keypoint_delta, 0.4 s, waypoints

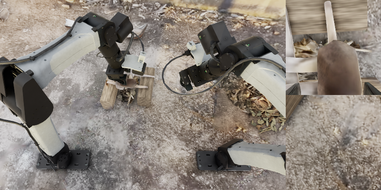R 180 513 337, -17 92 35, 90 0 43, 97. L -69 550 369, 25 97 -2, -20 3 -98, 55. Camera 711, -1 89 46, 100 1 0

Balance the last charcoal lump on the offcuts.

R500500500496500498504500502 L428469497508498487467507521
